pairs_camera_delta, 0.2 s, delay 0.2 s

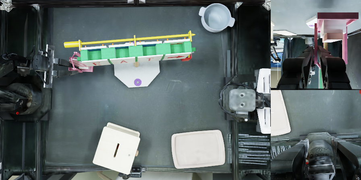R 294 30 549, -22 4 98, 1 -100 4, 37. L -227 -77 735, 91 7 40, 6 -100 5, 6. Camera 862, -1 -4 -100

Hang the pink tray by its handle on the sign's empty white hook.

R: position x=+0 y=+0 z=+0 rotation rx=+0.0 ry=+0.0 rz=+0.1 grip=+1 | L: position x=+24 y=+3 z=+6 rotation rx=-0.2 ry=-0.6 rz=-3.7 grip=-6
